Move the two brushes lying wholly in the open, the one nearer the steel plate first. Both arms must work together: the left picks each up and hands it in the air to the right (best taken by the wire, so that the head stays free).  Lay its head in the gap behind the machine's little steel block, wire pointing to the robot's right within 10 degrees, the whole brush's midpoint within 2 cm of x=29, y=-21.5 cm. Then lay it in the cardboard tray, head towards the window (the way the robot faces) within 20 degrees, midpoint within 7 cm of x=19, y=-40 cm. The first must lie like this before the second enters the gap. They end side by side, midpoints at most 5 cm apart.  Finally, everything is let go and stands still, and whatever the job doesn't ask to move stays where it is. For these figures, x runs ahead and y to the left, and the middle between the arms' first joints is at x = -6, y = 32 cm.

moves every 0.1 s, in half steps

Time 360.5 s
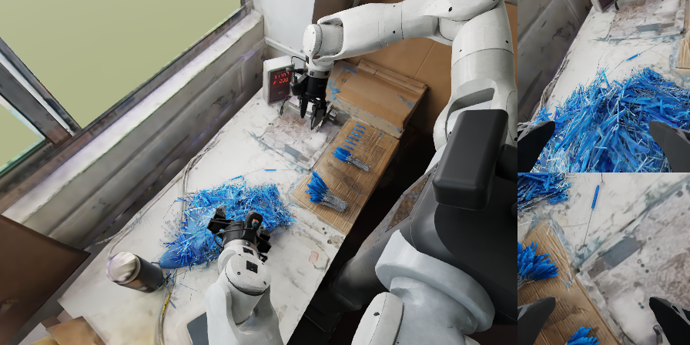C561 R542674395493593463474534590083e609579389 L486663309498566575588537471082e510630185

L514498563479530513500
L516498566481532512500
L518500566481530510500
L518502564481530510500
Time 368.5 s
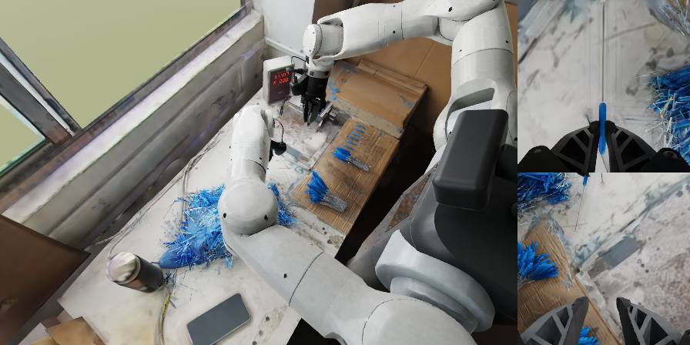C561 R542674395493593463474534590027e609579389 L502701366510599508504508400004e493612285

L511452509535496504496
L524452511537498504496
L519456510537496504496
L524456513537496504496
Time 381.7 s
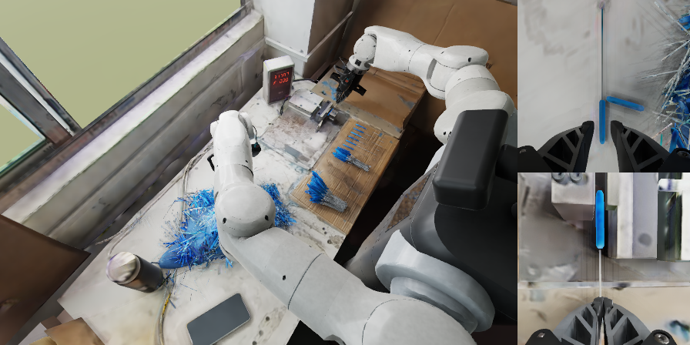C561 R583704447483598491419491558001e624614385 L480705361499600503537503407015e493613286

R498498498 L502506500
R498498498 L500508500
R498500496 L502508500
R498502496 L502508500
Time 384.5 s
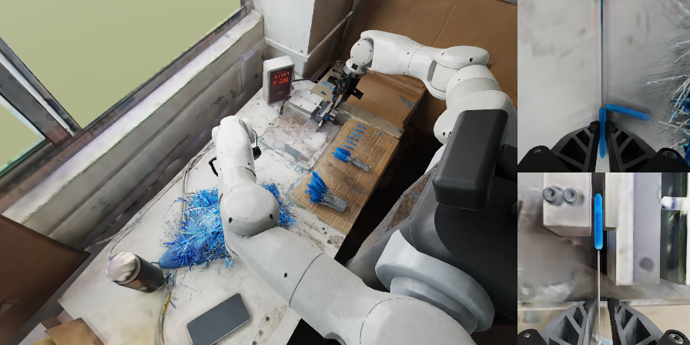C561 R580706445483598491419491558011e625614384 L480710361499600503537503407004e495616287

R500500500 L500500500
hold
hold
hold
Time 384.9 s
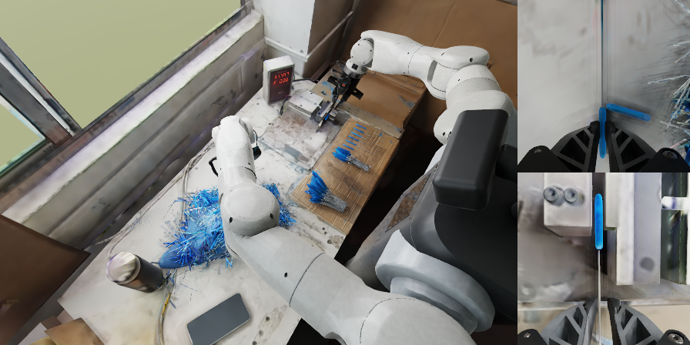C561 R581706445483598491419491558011e625614384 L480710361499600503537503407004e495616287

R500500500500500500489
R500500500500500500489
hold
hold
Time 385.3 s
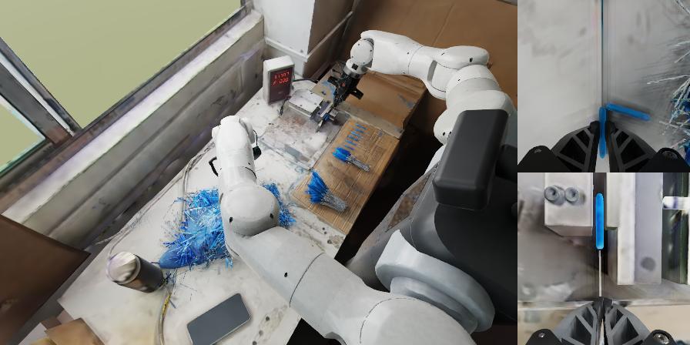C561 R581706445483598491419491558001e625614384 L480710361499600503537503407004e495616287

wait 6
R502496504 L500494500
R505490507 L502488502
R510488515502500504500 L502476504
R513488521505500507500 L503470506
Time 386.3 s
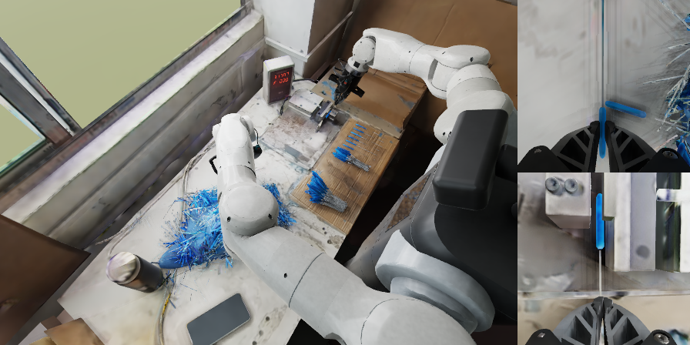C561 R581704446482598492419490558001e625614385 L481708361499600502537502407004e494615287

R517492522505500507500 L503468506
R519496520505500507500 L503468506
R517496520507500507500 L503468506504502500496
R519496520507500507500 L503468506508502501496
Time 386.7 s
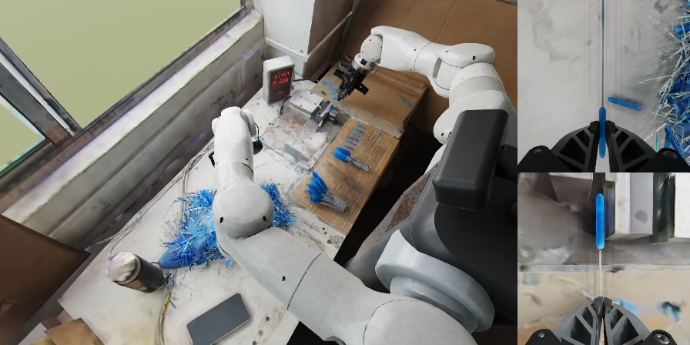C561 R585703452475597497420482558001e627612384 L481701362499600504537504407004e491611285

R522498515503506506500 L505468507510502503496
R526498511500512504500 L509468509512502502496
R527498509500516502500 L509468511517504504496
R529500506498518498500 L509468509517504506496
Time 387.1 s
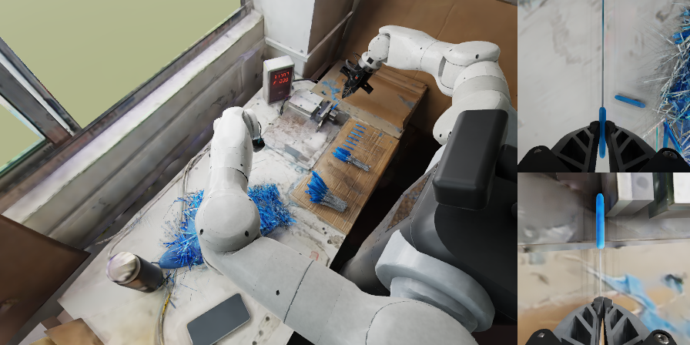C561 R590703454473596500426479564001e629611384 L481696363496599512536512408004e486608280

R527502503498520498500 L515470510517504504496
R527500503498520500500 L518470512519506504496
R529500503498520498500 L516474512519504504496
R529502503498520498500 L520474514517504504496
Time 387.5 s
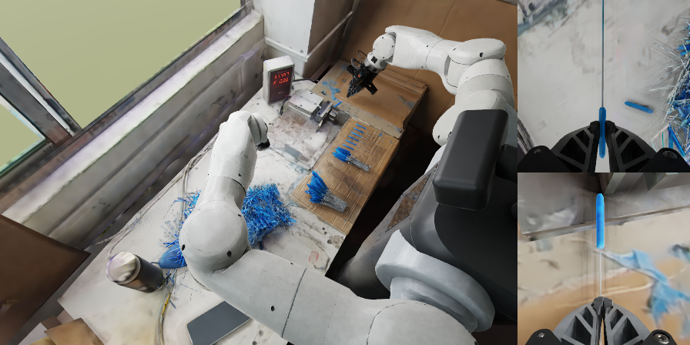C561 R595703455474596503436480575001e631609383 L484691365493597524534525409004e482607273

R528502501498520500500 L524478513517504504496
R530502500496522500500 L524480515519504506496
R530502498496522499500 L526484515519504504496
R530502500498522498500 L530488514517504504496
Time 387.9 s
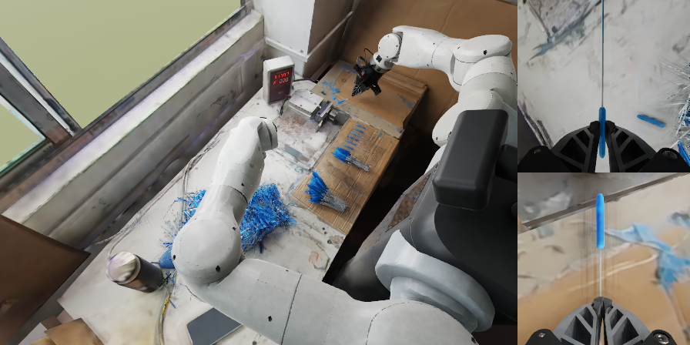C561 R601702456474596506452482585001e633606382 L489687368490592537530538413004e480608269

R528502499498522498500 L526490515517504504496
R530504496496524499500 L528492515517504504496e498524484
R530504498496526499500 L526492513517504504496e498528484
R530504498498526498500 L532494514518504502496
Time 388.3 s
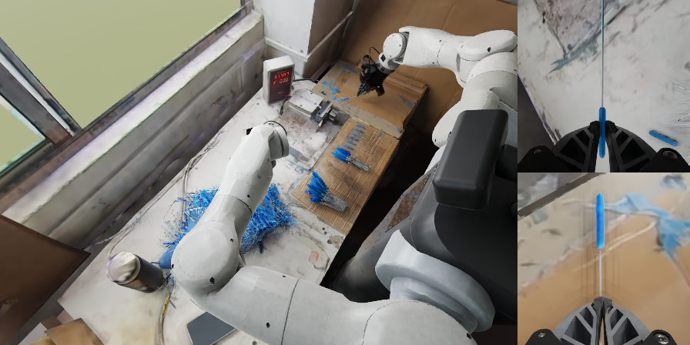C561 R607703457476597509469483593001e635603382 L494686371488587548526550417004e480612266

R528502497498526498500 L528494515519504504496
R530502494496528499500 L528496515517504504496
R530502496496530499500 L528496515517502504496
R530502496496530499500 L528498513517502504496
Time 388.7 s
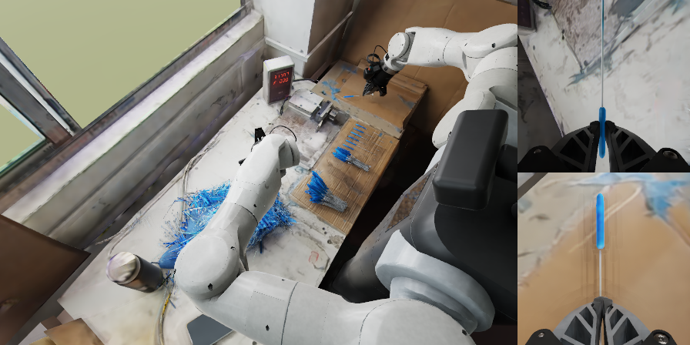C561 R613702457479597512490485598001e636600382 L499685374486579559523561424004e480616265

R528502495496532499500 L528498511515504504496
R528502495496534499500 L524498511515504504496
R518502496496520499500 L515498508510502503496
R514502496498518498500 L515500504508502501496
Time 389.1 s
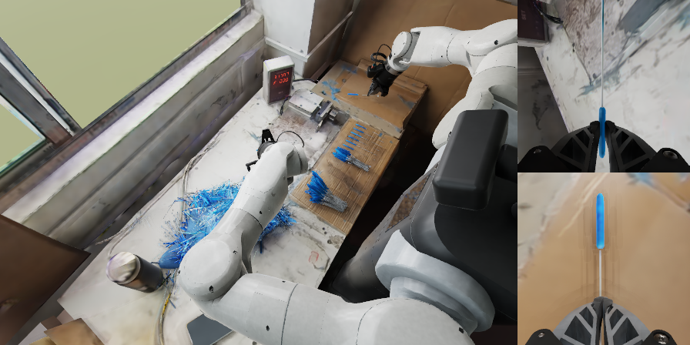C561 R617702456482597514508487599001e637598381 L503685376485574565520567429004e481620264

R512502499498524500500 L515496510510502503496
R516502496496522500500 L517498508510502503496
R516500496496526500500 L519498508510502503496
R518498500498530498500 L517498506508502503496
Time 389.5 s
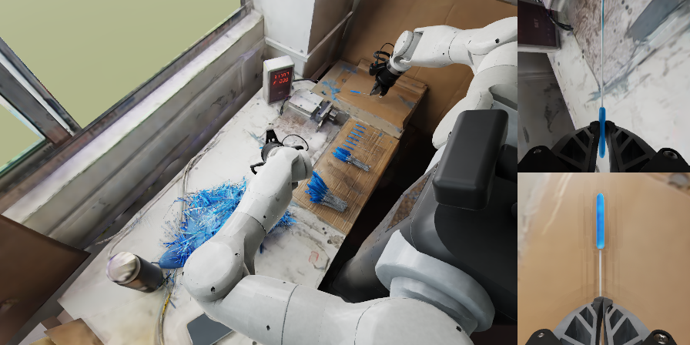C561 R620702457484597516527489596001e637596381 L506685378484569571518573434004e482622264

R512500497498520498500 L513498504506502501496
R508504497496522499500 L509496505
R510504499496530500500 L506498503504500500496
R502500502498522502500 L504496503e503512496
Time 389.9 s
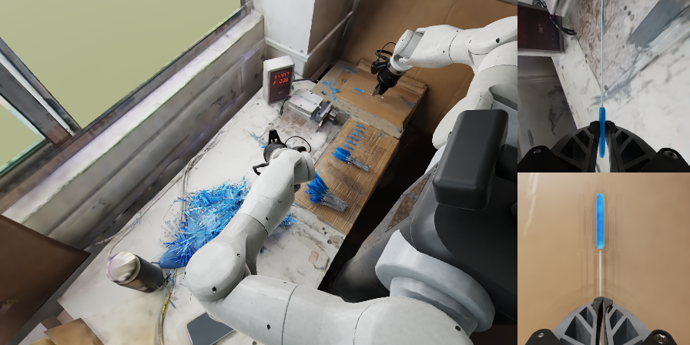C561 R623703456488598516546491588001e637596381 L508685379484566573517575436004e483624264

R504502501498514500500 L504498501
R502504504500512500500 L502496502502502500496
R499506504500510500500 L502496502
R496504502 L502496502504500501496
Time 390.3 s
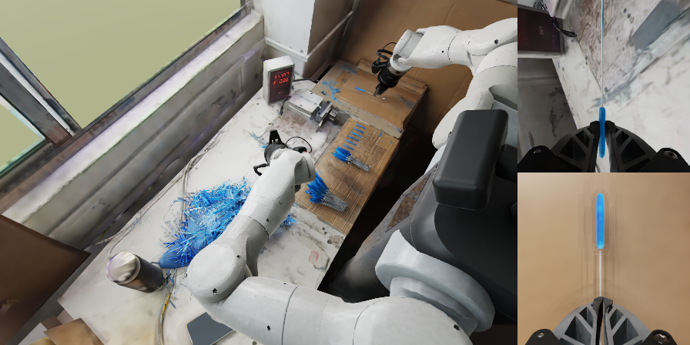C561 R624703457491598517553491584001e637597381 L508685379484566574516575436004e483625263

R496504502500502502500 L504496503
R498504502500502502500 L506500501
R498504502498502502500 L506496503504502501496
R498504502 L504496503
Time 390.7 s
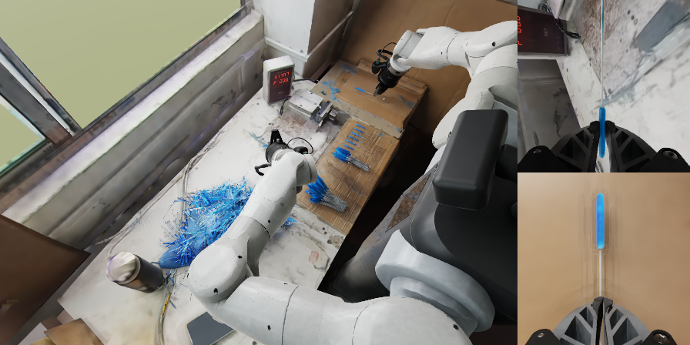C561 R625704458491598516555491583001e637599381 L509685380484564575515577438004e483626263

R496502502500502502500 L506500503504500500496
R496504502 L504498503e505516495
R498504500500502500500 L504498503504500501496
R498504500 L502496504
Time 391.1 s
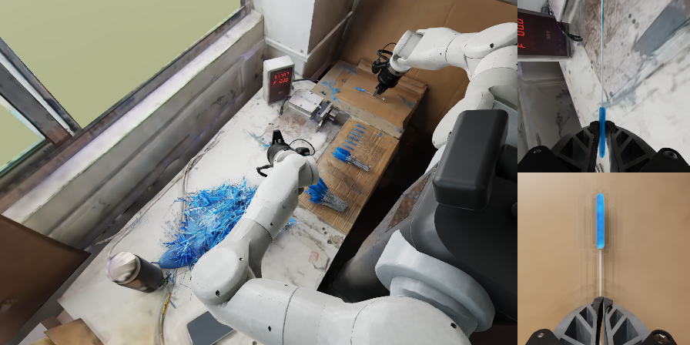C561 R625705458491598517556491583001e637600381 L510685380483562577515579440004e484628263

R496504502 L504496503
R496504502 L504496503504502500496
R496504502 L504498503
hold
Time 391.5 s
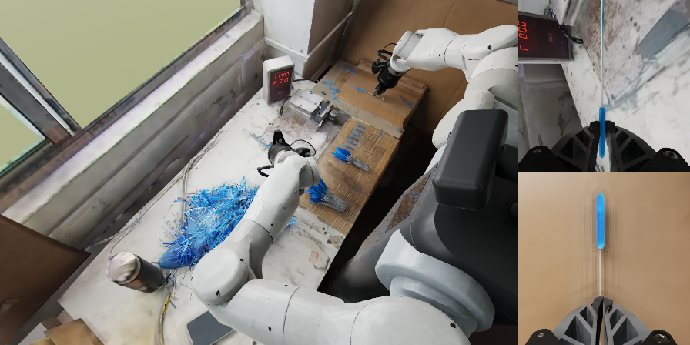C561 R626705459491598517556491582001e636601382 L511685380484561578515579441004e485629263

R496502500 L502496504502500502496
R496502502 L504496503
R496504502 L506498503504500501496
R496504502 L504498503e505516493
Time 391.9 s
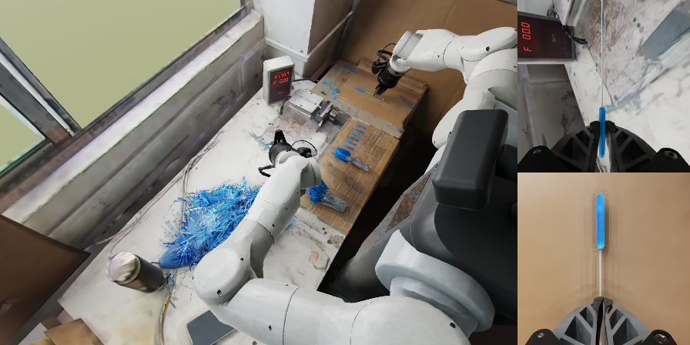C561 R626706459491598517556491582001e636602382 L511684381483559579514581443004e485629263

R496502500 Le505514493
R496500500
R494500501 L498496502
R494500501
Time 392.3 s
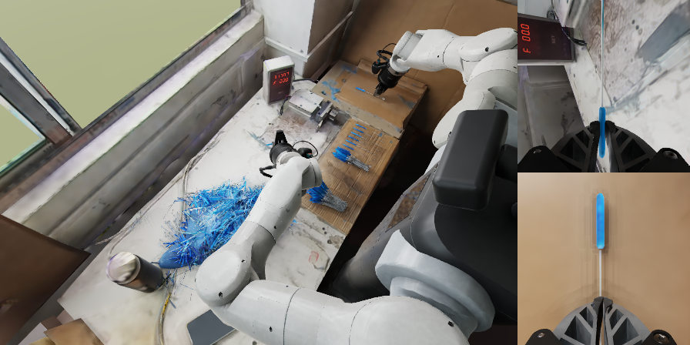C561 R626706459491598517556491582001e636603382 L512684381483559579514581443004e486631262

R494502499
hold
hold
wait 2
R500496500500500500526
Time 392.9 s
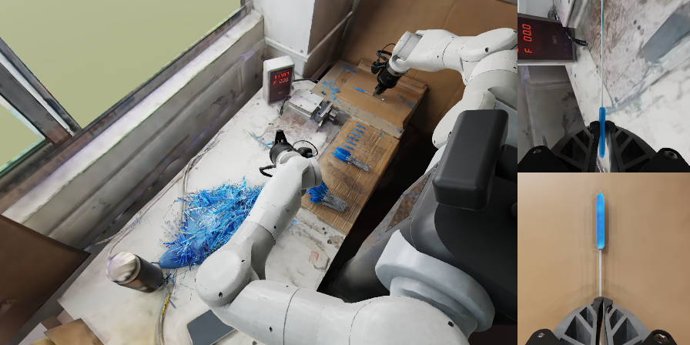C561 R625706459490598517556491582004e636603382 L512684381483559579514581443004e486631262

R500494500500500500526
R502486500500502500518
R504482500
R506478501
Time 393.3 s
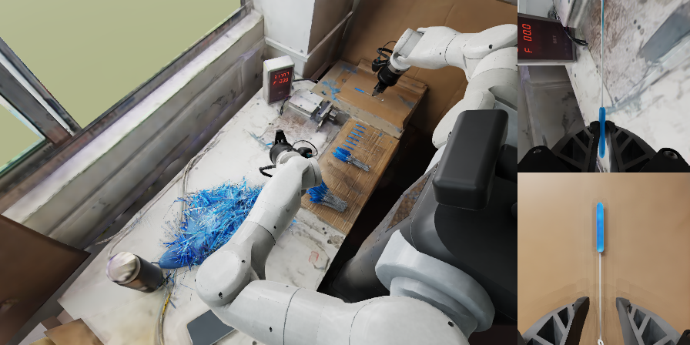C561 R625704459490598517556492582026e636601382 L512684381483559579514581443004e486631262

R506476499
R504474498
R506474497
R506476499
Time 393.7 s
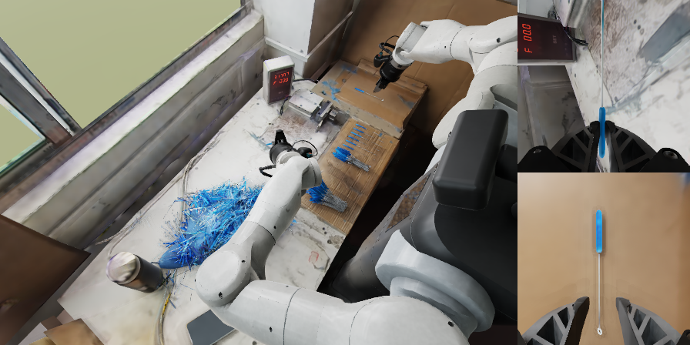C561 R625698459490598517556492582026e637595381 L512684381483559579514581443004e486631262

R506476499
R506476497
R506474499
R506478499
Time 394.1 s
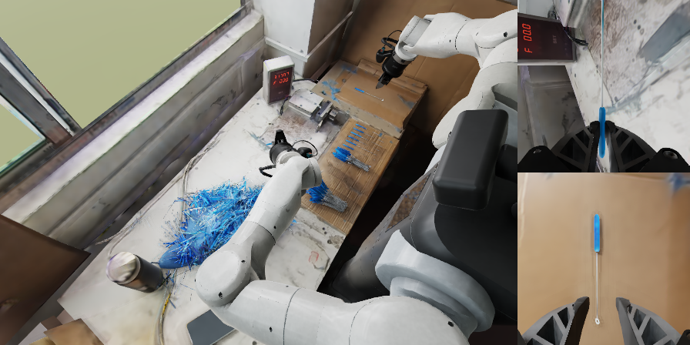C561 R625693459490598517556492582026e638592381 L512684381483559579514581443004e486631262

R504480500
R504490498
R502496500
hold
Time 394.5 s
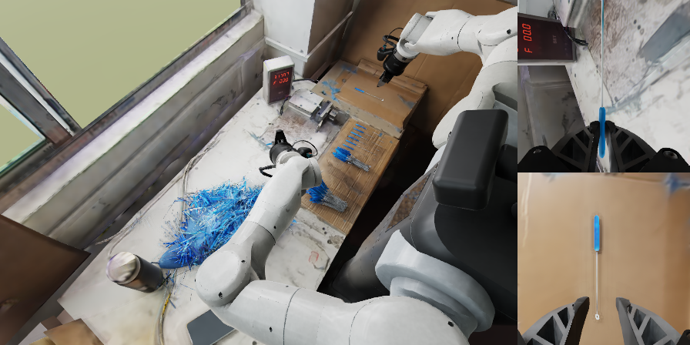C561 R625691459490598517556492582026e638590381 L512684381483559579514581443004e486631262

hold
hold
R498494500e500494500
R482476500500496502500e498482500
R458454499500490504500e494462499
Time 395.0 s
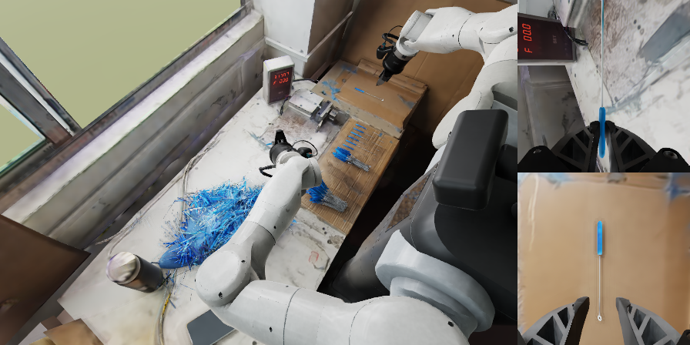C561 R622688459489598517555492583026e637587381 L512684381483559579514581443004e486631262

R427436495499484508500e486448500
R395426483497476508500e474436501
R365426466495470507500e460428503
R336436442491462505500e442428507
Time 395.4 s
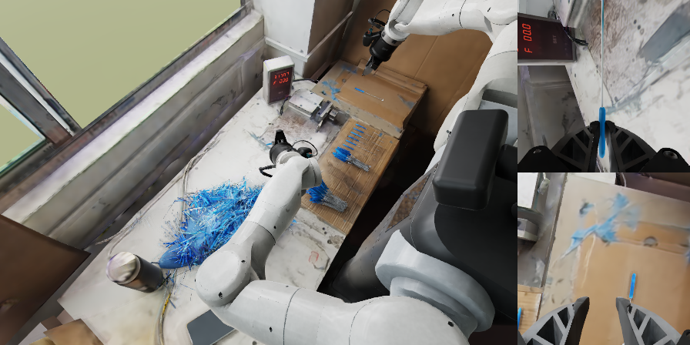C561 R598673455480597511540498592026e630574381 L512684381483559579514581443004e486631262

R315456408484456504500e425434509
R309480375478452501500e413446511
R319504341471448497500e403460512
R340522318467450496500e401474512
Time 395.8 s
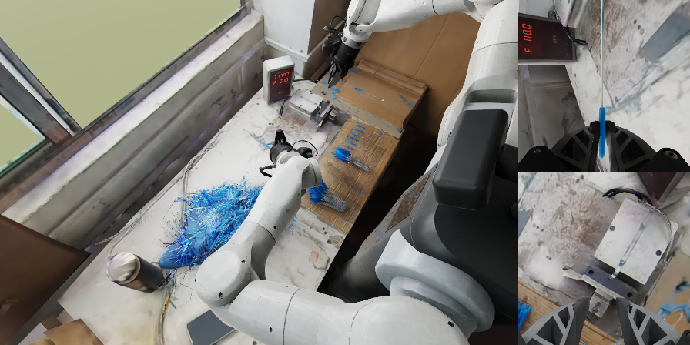C561 R564668433478597492512511599026e616564383 L512684381483559579514581443004e486631262

R372532314467454494500e406488510
R408534326469460494500e420498506
R440528360475470495500e438502504
R471518411485482496500e462502501
